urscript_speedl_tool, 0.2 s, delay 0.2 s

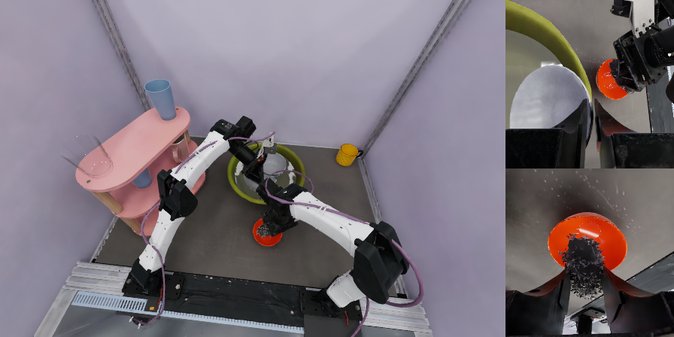R 79 730 292, 5 99 13, 42 10 -90, 37. L 47 624 431, 75 56 -36, -17 -37 -91, 7. Camera 827, 2 79 62, 100 -2 0

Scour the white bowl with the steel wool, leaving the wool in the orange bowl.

speedl(in_tool([-0.004, 0.002, 0.043, 0.02, -0.01, 0.00]), a=5) # right
rq_move(255) # right
speedl(in_tool([0.007, 0.002, -0.006, 0.05, -0.01, 0.04]), a=5) # left
rq_move(255) # left
